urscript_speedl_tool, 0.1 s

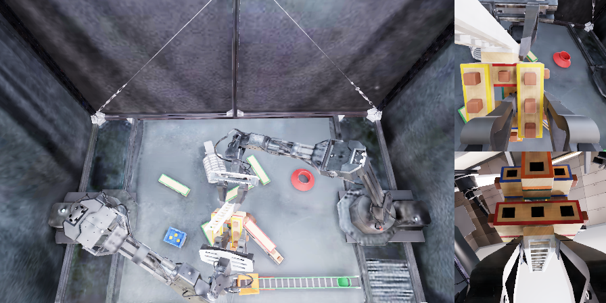R -8 847 180, -16 18 -97, 94 -26 -21, 31. L 15 859 113, 33 57 76, 94 -28 -20, 31. Camera 1056, -2 92 40, 100 2 0

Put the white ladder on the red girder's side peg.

speedl(in_tool([0.013, -0.001, 0.010, 0.00, 0.00, 0.00]), a=5) # right
rq_move(255) # right
speedl(in_tool([0.000, 0.000, 0.000, -0.02, 0.00, -0.01]), a=5) # left
rq_move(255) # left
